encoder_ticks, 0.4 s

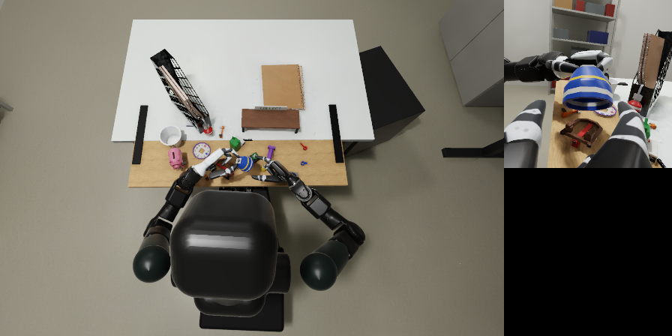R joints -23 -38 45 -13 19 1 -3, 374 -43 153, 15 99 0, 98 -15 12, 68, tips 12 21 209, 17 105 203, -3 55 138, -25 64 135, -47 75 136. L joints -19 20 -20 -7 1 -8 -16, 380 23 179, -15 -96 24, 98 -12 16, 21, tips 8 56 192, 17 130 185, 25 88 133, 47 96 126, 69 107 120. Camera 31 -35 1120, 32 0 -95, 4 -100 1
1782,1615,2563,1905,2269,2064,2018,68,12,21,209,17,105,203,-3,55,138,-25,64,135,-47,75,136,1828,2274,1817,1967,2060,1959,1863,21,8,56,192,17,130,185,25,88,133,47,96,126,69,107,120

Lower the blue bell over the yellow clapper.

1782,1615,2563,1905,2268,2064,2017,75,12,22,209,17,104,203,-3,55,138,-25,64,135,-47,75,135,1832,2266,1814,1965,2062,1956,1868,0,8,56,192,17,130,185,25,88,133,47,96,126,69,107,120
